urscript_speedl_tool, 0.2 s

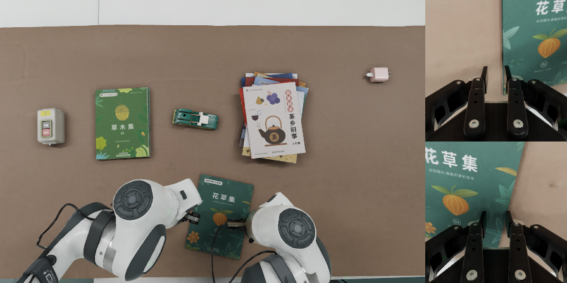R 92 838 -157, -18 97 -15, 98 17 -7, 31. L -84 805 -125, 15 96 -23, 95 -21 -25, 26. Camera 861, 0 99 11, 100 0 0

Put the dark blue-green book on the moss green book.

speedl(in_tool([0.006, 0.003, -0.020, 0.02, 0.23, 0.11]), a=5) # right
rq_move(179) # right
speedl(in_tool([0.011, 0.012, 0.002, 0.03, -0.01, -0.01]), a=5) # left
rq_move(179) # left
